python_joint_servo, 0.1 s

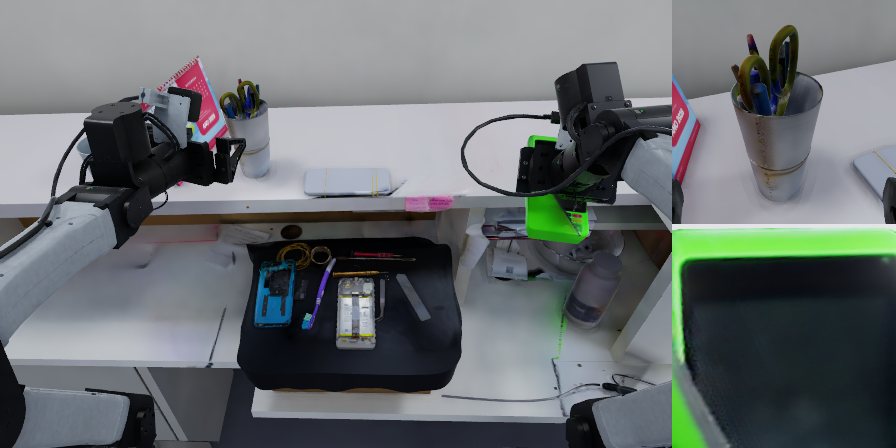R joints 9 71 72 -51 12 15, 332 -297 419, 65 -12 -75, -18 -98 -1, 81. L joints -6 64 49 3 15 2, 383 230 473, 92 -34 -19, -35 -94 1, 98. Camera -253 -3 872, 74 5 -67, 4 -100 -3
right.servo_j([0.151, 1.242, 1.259, -0.895, 0.214, 0.256])
right.gripper.move(0.081)
left.servo_j([-0.101, 1.116, 0.858, 0.058, 0.255, 0.040])
left.gripper.move(0.098)

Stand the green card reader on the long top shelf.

right.servo_j([0.141, 1.425, 1.419, -0.911, 0.215, 0.256])
right.gripper.move(0.071)
